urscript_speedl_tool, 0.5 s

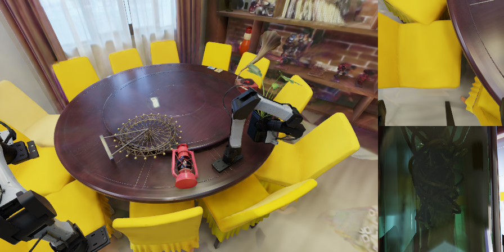R 421 666 788, -19 57 80, -98 -7 -18, 72. L -627 531 416, -30 86 40, 81 2 58, 98. Camera 861, 0 65 76, 100 0 0

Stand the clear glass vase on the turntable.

speedl(in_tool([0.001, 0.000, 0.000, 0.00, 0.00, 0.00]), a=5) # right
rq_move(175) # right
speedl(in_tool([0.000, 0.000, 0.000, 0.00, 0.00, 0.00]), a=5) # left
rq_move(0) # left
